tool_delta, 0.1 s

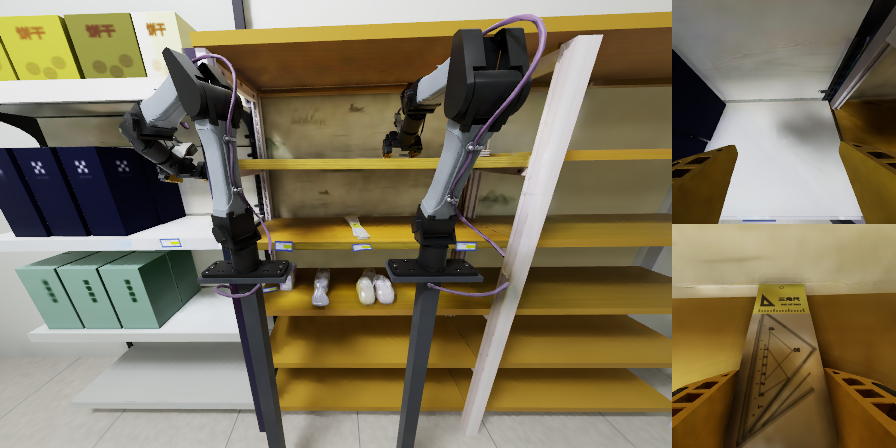R 236 -15 796, 1 58 81, 100 1 -2, 74. L -505 55 724, 1 56 83, 100 -1 0, 93. Camera 264, -1 31 95, 100 2 0

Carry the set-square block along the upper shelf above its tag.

R513500489500508500459 L500500500500500500501
